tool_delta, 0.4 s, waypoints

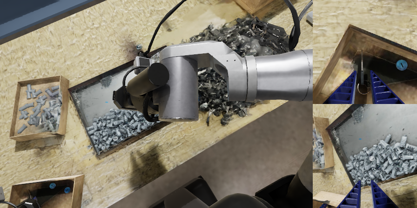R -79 564 168, -43 88 20, 90 43 2, 18. L -408 729 -114, -20 91 35, 87 0 49, 24. Camera 757, 1 96 29, 100 -1 0

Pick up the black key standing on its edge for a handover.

R500500500500500500499 L534499427500501500501
